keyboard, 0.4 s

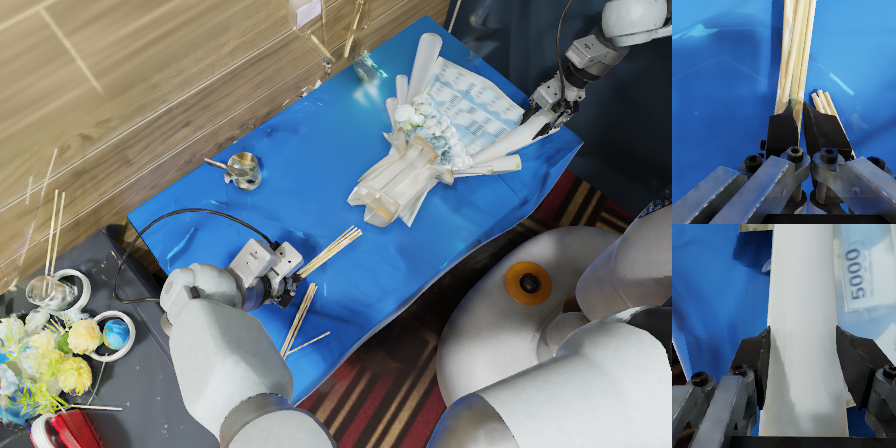R 419 890 597, -30 94 -17, -52 -1 85, 39. L -79 880 258, 36 87 35, 70 0 -71, 6. Camera 930, -1 92 39, 100 1 0

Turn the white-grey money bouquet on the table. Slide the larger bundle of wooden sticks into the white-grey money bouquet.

R> a1 w1 x7 L> d21 f1 w18 q3 x6
